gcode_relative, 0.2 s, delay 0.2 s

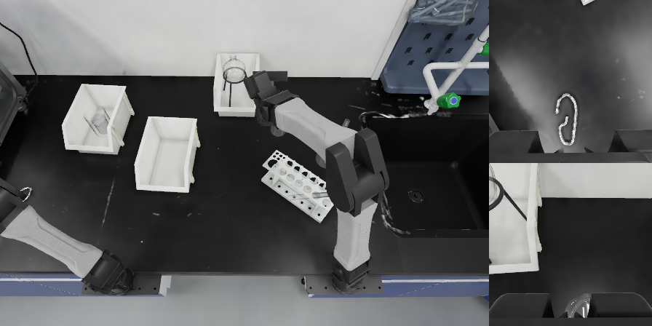R 449 -119 103, 71 -17 -68, -12 -99 12, 7. L 206 644 102, 30 -14 -94, -48 -87 -2, 24. Camera -141 -31 827, 52 0 -86, 0 -100 0

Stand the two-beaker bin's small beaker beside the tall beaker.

T1 G91 G1 X-0.9 Y-24.0 Z-9.8 A-0.9 B1.6 C-2.7 S0.0
T2 G91 G1 X0.0 Y0.0 Z0.0 A0.0 B0.0 C0.0 S24.0
